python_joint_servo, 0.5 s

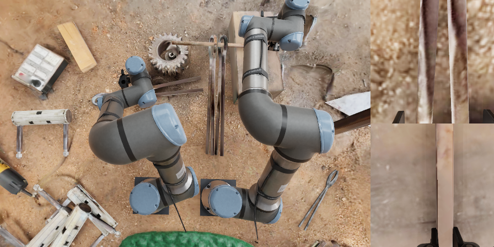R joints -97 -124 -75 -71 90 -96, 683 -370 159, -1 0 -100, 100 -3 -1, 18. L joints -69 -111 -123 -36 90 -80, 498 206 12, 0 0 -100, 98 20 0, 82. Camera 77 -3 1245, 21 1 -98, 3 -100 0
right.servo_j([-1.698, -2.162, -1.312, -1.246, 1.569, -1.677])
right.gripper.move(0.018)
left.servo_j([-1.196, -1.944, -2.142, -0.628, 1.570, -1.394])
left.gripper.move(0.082)

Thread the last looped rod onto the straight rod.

right.gripper.move(0.000)
left.servo_j([-1.198, -1.948, -2.144, -0.622, 1.570, -1.395])
left.gripper.move(0.032)
